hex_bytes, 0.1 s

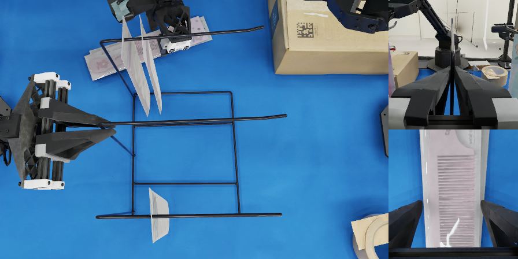R -70 655 357, -26 95 -15, -37 4 93, 61. L -115 420 102, 98 -17 3, 3 0 -100, 2. Camera 680, 0 97 23, 100 0 0

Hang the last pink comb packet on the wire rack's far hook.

7D07887448908469514B9800800800800800800FFF
